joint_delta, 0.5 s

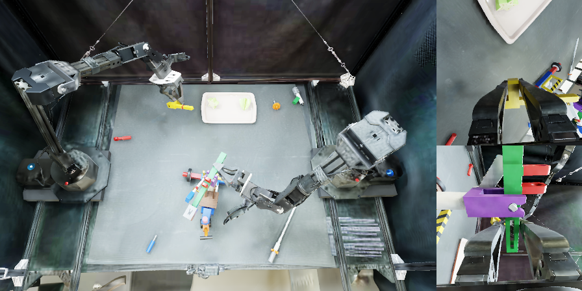R joints 28 15 41 -116 75 57, -31 -18 186, 51 86 1, -5 2 100, 18. L joints 51 16 9 -37 66 10, 247 114 128, -30 -47 -83, -47 -68 56, 16. Camera -319 -5 974, 41 -2 -91, -2 -100 2

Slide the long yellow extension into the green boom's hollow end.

R500500500500500500482 L501537493329532757484
